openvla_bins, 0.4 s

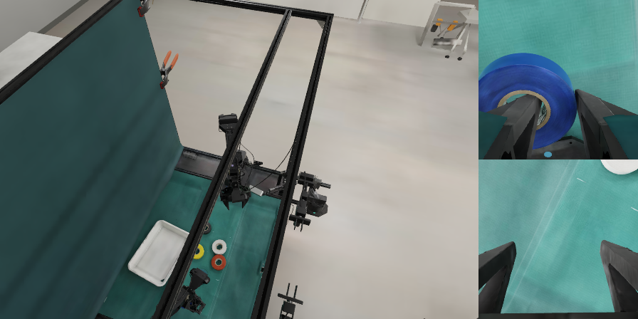R -19 234 1375, 3 85 52, -99 12 -13, 65. L -219 643 1223, 0 57 82, 86 41 -29, 24. Camera 1459, 0 -58 -82

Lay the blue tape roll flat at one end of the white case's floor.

128 128 129 128 128 128 255 96 104 135 128 125 125 0
